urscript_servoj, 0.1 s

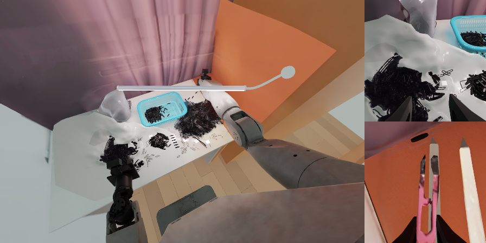R joints -38 -14 3 39 -30 -32 -24, 821 -459 16, 58 -35 -74, -50 -87 2, 20. L joints -34 4 -3 -131 2 29 0, 422 193 161, 92 -8 -37, -8 -100 0, 38. Torso joints -298. Base. Head -26 58. Camera 179 27 743, 47 -22 -85, -42 -91 1
servoj([-0.6557, -0.2470, 0.0529, 0.6892, -0.5276, -0.5623, -0.4273]) # right
rq_move(197) # right
servoj([-0.5903, 0.0765, -0.0506, -2.2880, 0.0349, 0.5057, -0.0060]) # left
rq_move(146) # left
set_torso([-0.298])
set_base([0.000, 0.000, 0.0000])
set_head([-0.4544, 1.0066])

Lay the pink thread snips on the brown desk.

servoj([-0.7002, -0.2375, 0.0560, 0.6224, -0.5269, -0.5495, -0.4220]) # right
rq_move(232) # right
rq_move(142) # left
